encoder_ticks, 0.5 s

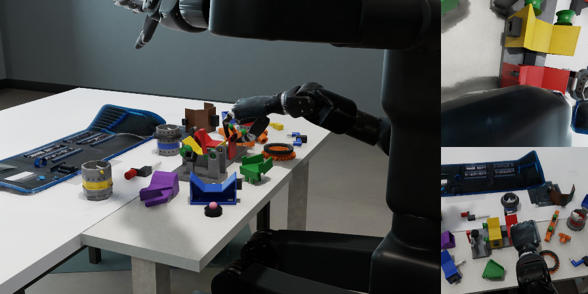R joints -19 14 28 -3 -115 18 44, 456 11 58, 41 17 -89, 85 27 44, 18, tips -33 91 166, -36 134 178, -33 94 115, -52 95 113, -70 99 108. L joints -75 79 -72 -6 17 0 9, 525 274 344, 61 -28 -75, 51 -59 63, 86, tips 2 72 167, 4 172 177, 14 99 111, 32 102 111, 50 107 111. Camera -226 1169 466, 50 -81 -30, -85 -53 0
1827,2205,2362,2011,742,2257,2553,18,-33,91,166,-36,134,178,-33,94,115,-52,95,113,-70,99,108,1197,2945,1232,1985,2246,2043,2147,86,2,72,167,4,172,177,14,99,111,32,102,111,50,107,111

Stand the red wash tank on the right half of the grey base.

1822,2221,2376,2027,756,2244,2548,0,-33,90,167,-36,134,178,-33,94,115,-52,95,113,-70,99,108,1197,2945,1232,1985,2246,2043,2147,86,2,72,167,4,172,177,14,99,111,32,102,111,50,107,111
